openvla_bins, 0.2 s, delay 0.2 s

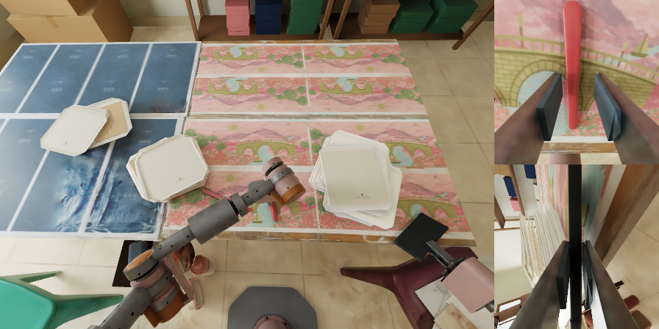R 555 247 652, -28 -58 76, 18 75 64, 10. L 92 126 751, 12 42 90, 99 -16 -6, 28. Camera 757, -3 -44 -90

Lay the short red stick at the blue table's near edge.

127 127 128 129 127 128 8 127 128 129 128 127 128 38
